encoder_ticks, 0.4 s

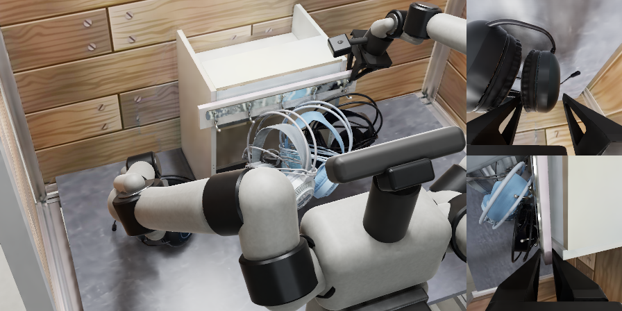R joints 38 136 61 -100 53 12 -62, 541 -269 374, 25 26 -93, 97 -5 24, 19. L joints -50 29 -65 -55 -98 -36 -21, 545 254 93, 38 11 -92, 5 99 14, 69. Camera -433 366 1235, 67 -23 -71, -33 -94 0
2476,3596,2746,909,2656,2187,1342,19,1477,2378,1312,1420,938,1635,1812,69

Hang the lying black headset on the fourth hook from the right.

2476,3596,2746,909,2656,2187,1342,9,1487,2359,1323,1447,918,1633,1825,70
